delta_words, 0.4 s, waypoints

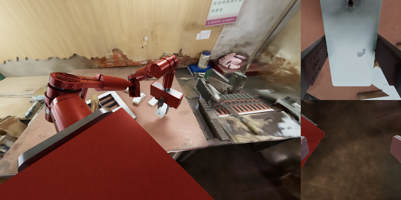R 507 415 -127, 13 97 18, 99 -10 -14, 94. L 78 476 357, 0 100 1, -79 -1 62, 48. Base. Head 46 47. Camera 559, 0 74 68, 100 -1 0

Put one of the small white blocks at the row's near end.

R right 0 L right 40 down 13 near 95 cw 33 close 42 B500500500 E500499
